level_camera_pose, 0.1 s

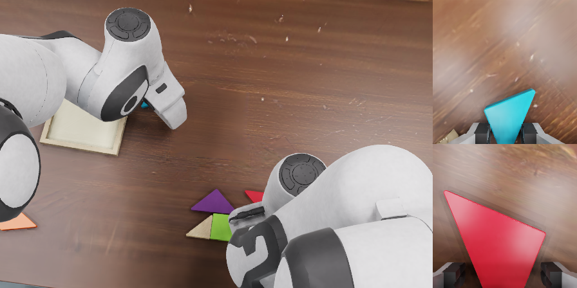R 121 1006 214, 0 100 0, 96 0 27, 67. L -137 1005 459, 0 100 1, 67 1 -74, 26. Camera 1020, 0 94 34, 100 0 0
R530752303500600500596500527067 L466751365500600501567501426026

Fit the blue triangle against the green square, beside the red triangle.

R530749303500600500596500527067 L466745364500600501567501426022
